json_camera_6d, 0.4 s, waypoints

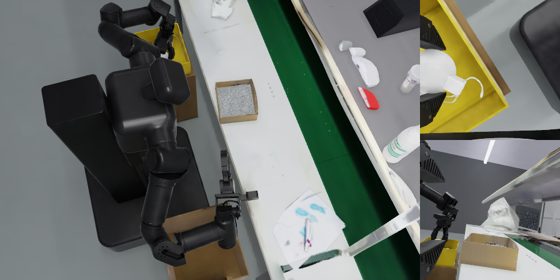R 63 55 1672, -5 -94 34, 15 33 93, 85. L -254 -443 2133, -16 44 89, -96 -29 -2, 65. Camera 1721, 0 -38 -92
{"right": {"position": [0.063, 0.055, 1.672], "rotation": [0.987, -0.103, -0.123, 0.151, 0.334, 0.931], "gripper": 0.085}, "left": {"position": [-0.254, -0.443, 2.133], "rotation": [-0.251, 0.850, -0.464, -0.955, -0.295, -0.023], "gripper": 0.065}}

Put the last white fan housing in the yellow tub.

{"right": {"position": [0.063, 0.055, 1.672], "rotation": [0.987, -0.103, -0.124, 0.151, 0.334, 0.930], "gripper": 0.086}, "left": {"position": [-0.256, -0.446, 2.144], "rotation": [-0.241, 0.856, -0.457, -0.953, -0.297, -0.053], "gripper": 0.040}}
